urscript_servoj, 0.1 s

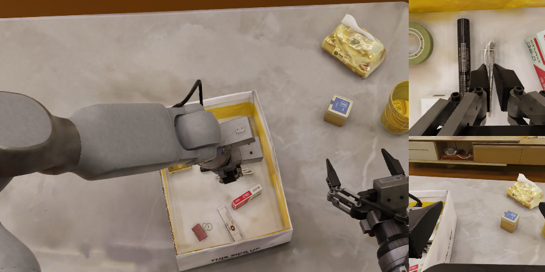R joints -102 76 33 129 12 -12 -2, 414 -209 252, 96 14 -26, 14 -99 -2, 98. L joints -21 -75 100 -77 -72 23 12, 473 -31 21, 8 -34 -94, -99 -16 -2, 11. Camera 106 65 1064, 40 -2 -92, -5 -100 0
servoj([-1.7734, 1.3256, 0.5692, 2.2563, 0.2086, -0.2135, -0.0381]) # right
rq_move(0) # right
servoj([-0.3585, -1.3124, 1.7443, -1.3493, -1.2510, 0.4030, 0.2099]) # left
rq_move(227) # left

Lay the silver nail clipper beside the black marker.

servoj([-0.3540, -1.3191, 1.7405, -1.3391, -1.2571, 0.4063, 0.2050]) # left
rq_move(188) # left
